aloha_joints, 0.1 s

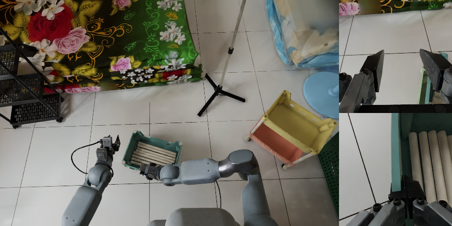R joints -4 83 -82 84 68 -29 21, 364 229 147, 26 53 -81, 95 -28 12, 3. L joints 81 -34 -25 -109 -62 21 -20, 517 380 301, 82 0 -57, 0 -100 0, 46. Camera 79 52 1532, 42 1 -91, -1 -100 -2
[1.407, -0.586, -0.442, -1.905, -1.079, 0.373, -0.353, 0.45, -0.069, 1.449, -1.425, 1.471, 1.191, -0.503, 0.362, 0.03]

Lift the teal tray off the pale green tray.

[1.407, -0.586, -0.442, -1.905, -1.079, 0.373, -0.353, 0.44, -0.021, 1.418, -1.380, 1.575, 1.238, -0.566, 0.402, 0.01]
